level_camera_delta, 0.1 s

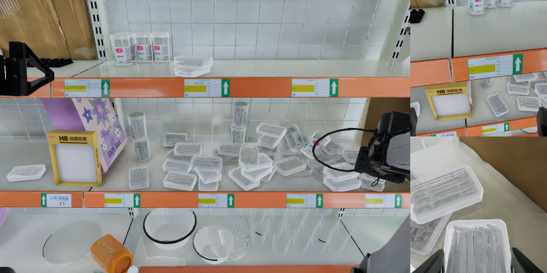R 468 381 562, 45 56 70, 84 -1 -54, 52. L -291 88 383, 14 33 93, 99 0 -15, 98. Camera 438, 0 46 89, 100 0 0

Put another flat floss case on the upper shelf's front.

R503487504504501498489 L500500500500500500501
